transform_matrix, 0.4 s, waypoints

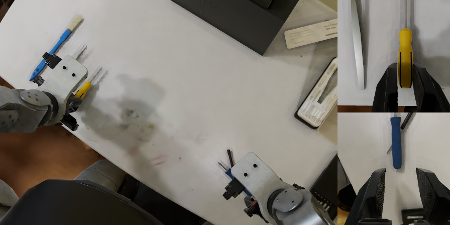R 193 -139 46, 7 25 -97, 96 -29 0, 32. L 180 232 19, 39 -6 -92, -12 -99 1, 14. Camera 111 -10 845, 16 9 -98, 50 -86 0
right matrix: 0.279 0.958 0.072 0.193 0.925 -0.288 0.246 -0.139 0.256 -0.002 -0.967 0.046; gripper: 0.032
left matrix: 0.911 -0.123 0.393 0.180 -0.107 -0.992 -0.062 0.232 0.398 0.014 -0.917 0.019; gripper: 0.014

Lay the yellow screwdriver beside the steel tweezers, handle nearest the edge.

right matrix: 0.278 0.958 0.071 0.193 0.926 -0.287 0.245 -0.139 0.255 -0.002 -0.967 0.046; gripper: 0.033
left matrix: 0.914 -0.114 0.390 0.179 -0.105 -0.994 -0.044 0.239 0.393 -0.001 -0.920 0.018; gripper: 0.000
